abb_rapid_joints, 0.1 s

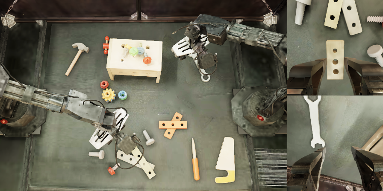R joints -38 3 24 1 62 -155, 212 -189 88, 0 1 -100, -45 89 1, 54. L joints -13 10 22 -6 50 32, -95 89 63, -10 -12 -99, -75 66 -1, 30. Camera -221 -16 932, 30 0 -95, 0 -100 0
T_ROB_R: MoveAbsJ [-37.9,3.1,23.8,1.2,61.6,-154.8], vmax, fine, tool0;
T_ROB_R: g_MoveTo 53.7;
T_ROB_L: MoveAbsJ [-12.6,9.7,21.6,-5.6,50.3,32.1], vmax, fine, tool0;
T_ROB_L: g_MoveTo 30.0;

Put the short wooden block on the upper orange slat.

T_ROB_R: g_MoveTo 54.6;
T_ROB_L: MoveAbsJ [-10.0,16.0,11.8,-5.5,53.7,32.3], vmax, fine, tool0;
T_ROB_L: g_MoveTo 0.0;
